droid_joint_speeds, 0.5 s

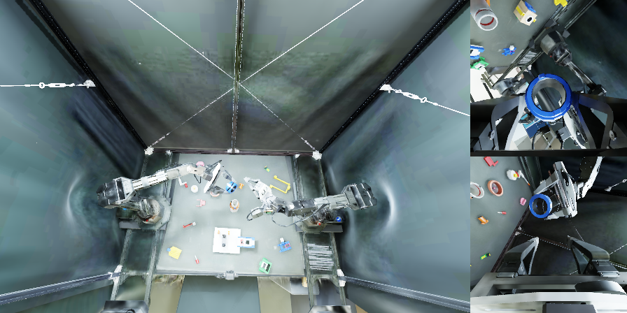R joints 11 -22 20 -65 55 -22, 80 -75 396, 59 72 -35, 13 35 93, 63. L joints 26 -11 19 -58 40 -71, 77 11 336, -22 -87 -44, 70 -46 55, 54. Camera -196 16 1252, 43 -2 -90, 1 -100 3

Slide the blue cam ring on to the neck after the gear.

[0.07, 0.08, 0.01, -0.10, -0.01, 0.14, 0.00, -0.02, -0.01, 0.04, -0.21, -0.11, 0.06, 0.34]
